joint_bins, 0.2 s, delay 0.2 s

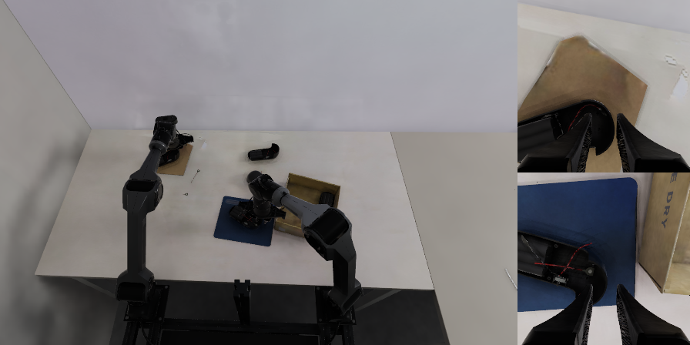R joints 41 111 -77 0 62 54, 268 -59 77, -2 -1 -100, -23 -97 2, 22. L joints -1 139 -127 6 55 -17, 584 306 77, 40 10 -91, 22 -98 0, 23. Camera -166 -36 1053, 54 -1 -84, 2 -100 2

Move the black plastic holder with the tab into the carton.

128 131 130 128 123 128 28 128 128 127 128 129 128 59
